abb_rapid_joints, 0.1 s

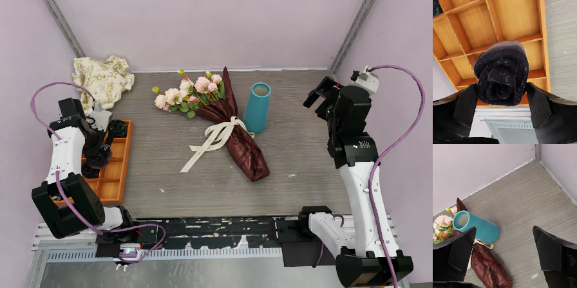R joints 0 51 62 -27 14 24, 309 -325 342, 93 -22 -28, -31 -90 -32, 86. L joints 20 77 60 -52 1 36, 250 421 135, 35 11 -93, -23 -95 -20, 67. Camera -184 -7 953, 49 0 -87, -1 -100 -1
T_ROB_R: MoveAbsJ [0.4,51.0,61.9,-27.2,14.0,23.9], vmax, fine, tool0;
T_ROB_R: g_MoveTo 86.0;
T_ROB_L: MoveAbsJ [20.0,77.1,60.2,-51.9,0.8,36.3], vmax, fine, tool0;
T_ROB_L: g_MoveTo 66.8;

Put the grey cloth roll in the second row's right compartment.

T_ROB_L: MoveAbsJ [17.1,73.8,57.9,-53.4,-0.3,32.5], vmax, fine, tool0;
T_ROB_L: g_MoveTo 26.7;
